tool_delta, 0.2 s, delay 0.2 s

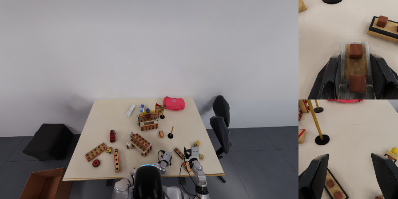R 296 867 346, -2 37 93, 100 1 2, 53. L 162 979 340, 41 51 76, 88 0 -48, 31. Camera 1004, 0 72 70, 100 -1 0

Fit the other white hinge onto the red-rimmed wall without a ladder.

R500500500500500500501 L511501494500500500469
